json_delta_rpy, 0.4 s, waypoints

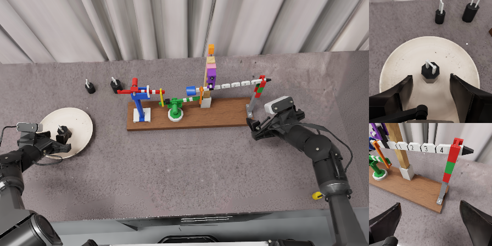R 368 -234 168, 75 32 -58, 41 -91 2, 90. L 364 421 62, 71 -11 -69, -15 -99 1, 57. Camera 2 9 852, 45 -1 -89, -3 -100 0

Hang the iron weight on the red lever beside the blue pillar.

{"right": {"position": {"x": 0.0, "y": 0.0, "z": -0.1}, "rotation": {"roll": 0.1, "pitch": 0.1, "yaw": -0.1}}, "left": {"position": {"x": 27.4, "y": -4.0, "z": -30.2}, "rotation": {"roll": 0.4, "pitch": 1.1, "yaw": -0.1}}}
